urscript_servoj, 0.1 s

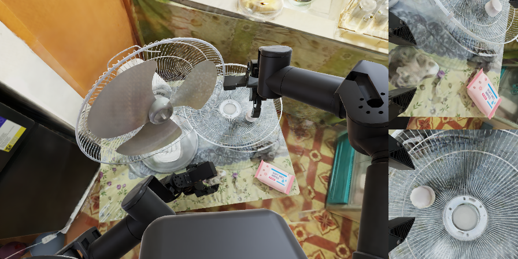R joints -93 -23 123 -68 -34 39 58, 541 -212 110, -8 -11 -99, 100 -2 -8, 73. L joints 5 25 -47 -136 -21 68 -38, 260 -46 87, 24 -60 -76, -93 -38 0, 67. Camera 143 21 898, 35 1 -94, 2 -100 0
servoj([-1.6316, -0.3984, 2.1551, -1.1814, -0.5872, 0.6773, 1.0203]) # right
rq_move(82) # right
servoj([0.0805, 0.4305, -0.8206, -2.3731, -0.3699, 1.1911, -0.6642]) # left
rq_move(97) # left

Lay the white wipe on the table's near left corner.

servoj([-1.6318, -0.4147, 2.1352, -1.2086, -0.6084, 0.7087, 0.9880]) # right
rq_move(83) # right
servoj([0.1209, 0.4674, -0.7842, -2.3995, -0.3566, 1.1649, -0.6673]) # left
rq_move(148) # left
